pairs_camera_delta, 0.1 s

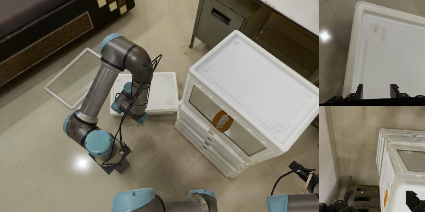R 488 229 703, 33 3 94, -74 -61 28, 87. L -179 -37 1540, -3 22 98, -20 -96 21, 50. Camera 1572, 0 -41 -91

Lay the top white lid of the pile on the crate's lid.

L: position x=+67 y=+52 z=+7 rotation rx=+1.0 ry=+2.8 rz=+7.9 grip=-1
